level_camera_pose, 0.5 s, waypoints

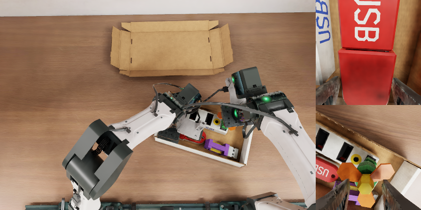R 218 761 249, -3 97 23, 99 0 15, 38. L 43 860 237, 9 99 6, -31 8 -95, 63. Camera 886, -1 94 35, 100 1 0
R555690312497597523599500515038 L511715309509599506469508405063

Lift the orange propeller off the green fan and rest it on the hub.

R555690312497597524599499515025 L510716309508600504469507405064
